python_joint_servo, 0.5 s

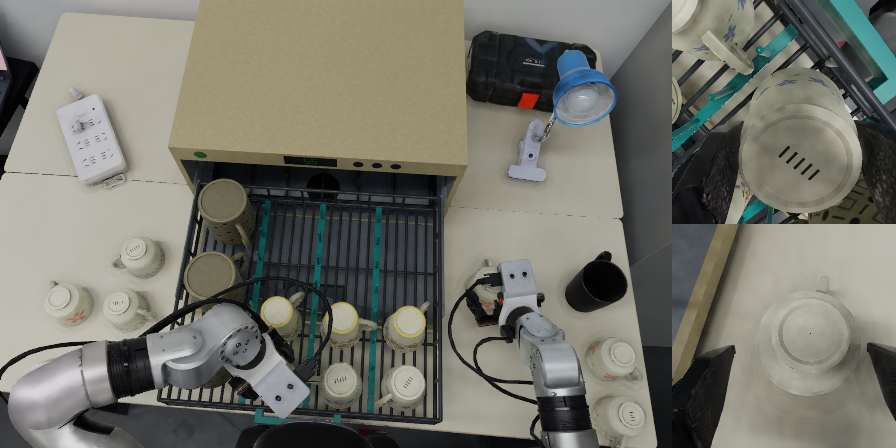R joints -34 -62 14 7 58 52 9, 367 -263 54, 66 20 -72, 25 -97 -4, 76. L joints -118 75 -96 -36 -39 22 -68, 184 78 153, -17 -21 -96, -75 67 -2, 59. Camera 78 -20 958, 40 3 -92, 7 -100 0
right.servo_j([-0.587, -1.078, 0.239, 0.126, 1.017, 0.905, 0.153])
right.gripper.move(0.076)
left.servo_j([-2.060, 1.317, -1.672, -0.627, -0.675, 0.392, -1.186])
left.gripper.move(0.059)

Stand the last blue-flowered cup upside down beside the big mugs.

right.servo_j([-0.635, -1.027, 0.299, 0.215, 0.949, 0.860, 0.179])
left.servo_j([-2.009, 1.292, -1.708, -0.647, -0.626, 0.400, -1.114])
left.gripper.move(0.040)
